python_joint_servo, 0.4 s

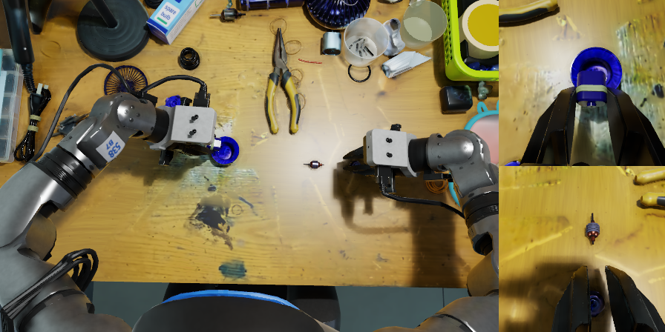R joints -43 -59 55 35 38 -25 68, 251 -160 36, -1 75 -66, 100 0 -1, 14. L joints -61 57 -63 10 -28 12 -55, 276 68 43, -5 -63 -78, -100 9 -1, 22. Camera 137 -1 714, 15 0 -99, 3 -100 0
right.servo_j([-0.750, -1.032, 0.966, 0.613, 0.662, -0.440, 1.190])
right.gripper.move(0.014)
left.servo_j([-1.066, 0.992, -1.108, 0.176, -0.484, 0.210, -0.954])
left.gripper.move(0.022)

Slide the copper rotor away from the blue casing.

right.servo_j([-0.548, -1.389, 0.875, 0.171, 0.935, -0.165, 0.830])
left.servo_j([-1.250, 0.903, -1.252, 0.058, -0.336, 0.520, -0.995])
left.gripper.move(0.011)
